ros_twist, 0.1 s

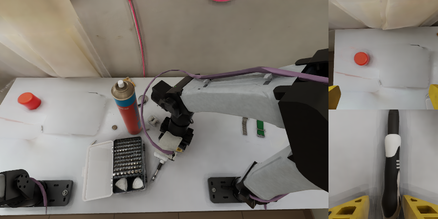R 138 -102 17, -32 14 -94, 45 89 -2, 34. L 279 352 306, 46 0 -89, -2 -100 0, 94. Camera 10 -69 541, 45 -1 -89, -2 -100 1

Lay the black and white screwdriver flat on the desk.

right_twist: {linear: {x: -0.005, y: -0.002, z: -0.001}, angular: {x: 0.00, y: 0.00, z: 0.00}}
right_gripper: {position: 0.034}
left_twist: {linear: {x: 0.000, y: 0.000, z: 0.000}, angular: {x: 0.00, y: 0.00, z: 0.00}}
left_gripper: {position: 0.094}
